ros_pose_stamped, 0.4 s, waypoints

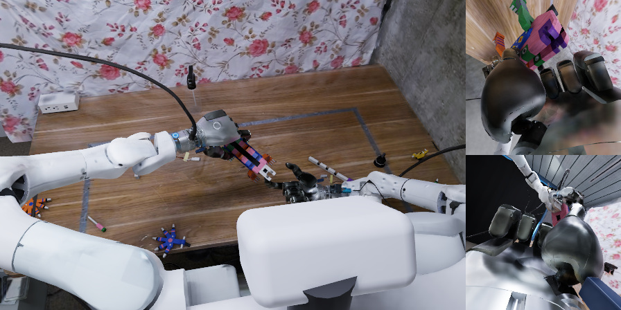R 409 -101 205, 18 58 80, 18 -82 55, 60, tips -5 -136 242, -4 -209 242, 9 -149 145, 31 -152 139, 49 -153 126. L 480 10 258, 29 -38 -88, 49 -73 47, 42, tips -35 146 228, -35 200 226, -17 158 128, 3 162 122, 21 171 111. Camera -174 120 1060, 61 -9 -78, -15 -99 0
right_pose: {position: {x: 0.4093, y: -0.1006, z: 0.2047}, orientation: {x: -0.115, y: -0.297, z: -0.946, w: 0.057}}
right_gripper: {position: 0.0603}
right_thumb: {thumb_x: -0.0045, thumb_y: -0.1362, thumb_z: 0.2418}
right_index: {index_x: -0.0041, index_y: -0.2094, index_z: 0.2421}
right_middle: {middle_x: 0.0091, middle_y: -0.1494, middle_z: 0.1448}
right_ring: {ring_x: 0.0307, ring_y: -0.1523, ring_z: 0.1386}
right_little: {little_x: 0.0494, little_y: -0.1528, little_z: 0.1261}
left_pose: {position: {x: 0.4802, y: 0.0101, z: 0.2584}, orientation: {x: 0.926, y: 0.288, z: 0.084, w: 0.230}}
left_gripper: {position: 0.0424}
left_thumb: {thumb_x: -0.0355, thumb_y: 0.1459, thumb_z: 0.2278}
left_index: {index_x: -0.0352, index_y: 0.2004, index_z: 0.2256}
left_middle: {middle_x: -0.0170, middle_y: 0.1585, middle_z: 0.1277}
left_ring: {ring_x: 0.0032, ring_y: 0.1622, ring_z: 0.1220}
left_little: {little_x: 0.0206, little_y: 0.1711, little_z: 0.1109}

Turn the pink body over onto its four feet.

right_pose: {position: {x: 0.4085, y: -0.0998, z: 0.2063}, orientation: {x: -0.115, y: -0.297, z: -0.946, w: 0.059}}
right_gripper: {position: 0.0629}
right_thumb: {thumb_x: -0.0044, thumb_y: -0.1364, thumb_z: 0.2418}
right_index: {index_x: -0.0040, index_y: -0.2092, index_z: 0.2421}
left_pose: {position: {x: 0.4922, y: 0.0429, z: 0.2326}, orientation: {x: 0.856, y: 0.483, z: 0.018, w: 0.184}}
left_gripper: {position: 0.0000}
left_thumb: {thumb_x: -0.0354, thumb_y: 0.1458, thumb_z: 0.2278}
left_index: {index_x: -0.0350, index_y: 0.1999, index_z: 0.2255}
left_ring: {ring_x: 0.0032, ring_y: 0.1621, ring_z: 0.1220}
